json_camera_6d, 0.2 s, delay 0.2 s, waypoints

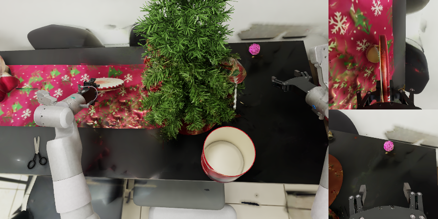R 404 -107 750, -13 -50 85, 96 -27 -1, 71. L -258 -78 861, 18 -38 91, 1 -92 -39, 15. Camera 856, -11 -40 -91
{"right": {"position": [0.404, -0.107, 0.750], "rotation": [-0.232, -0.823, -0.519, 0.963, -0.268, -0.006], "gripper": 0.071}, "left": {"position": [-0.258, -0.078, 0.861], "rotation": [-0.984, -0.076, 0.162, 0.008, -0.922, -0.388], "gripper": 0.015}}

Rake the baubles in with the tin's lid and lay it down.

{"right": {"position": [0.404, -0.107, 0.750], "rotation": [-0.232, -0.823, -0.519, 0.963, -0.268, -0.006], "gripper": 0.071}, "left": {"position": [-0.260, -0.088, 0.851], "rotation": [-0.985, -0.075, 0.158, 0.009, -0.924, -0.381], "gripper": 0.000}}
